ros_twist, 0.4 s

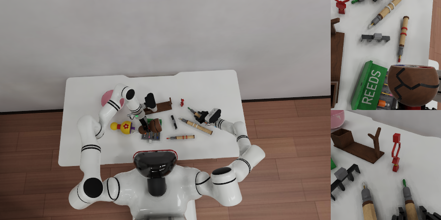R 395 -266 17, 51 50 -70, 71 -71 0, 31. L 297 53 157, -31 -21 -93, -93 -15 34, 30. Camera 42 -31 1300, 30 -2 -95, -6 -100 0

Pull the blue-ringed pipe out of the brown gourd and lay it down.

right_twist: {linear: {x: 0.000, y: 0.001, z: -0.001}, angular: {x: -0.01, y: 0.00, z: -0.02}}
right_gripper: {position: 0.034}
left_twist: {linear: {x: 0.000, y: 0.000, z: 0.000}, angular: {x: 0.00, y: 0.00, z: 0.00}}
left_gripper: {position: 0.000}
